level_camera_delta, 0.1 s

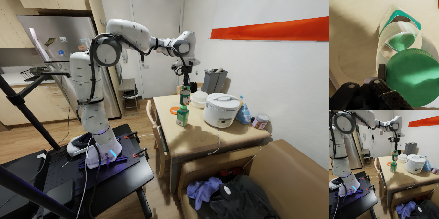R 156 325 777, 2 100 -1, 17 0 99, 58. Camera 695, 0 56 83, 100 0 0

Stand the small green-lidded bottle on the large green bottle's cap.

R506497502501497503460
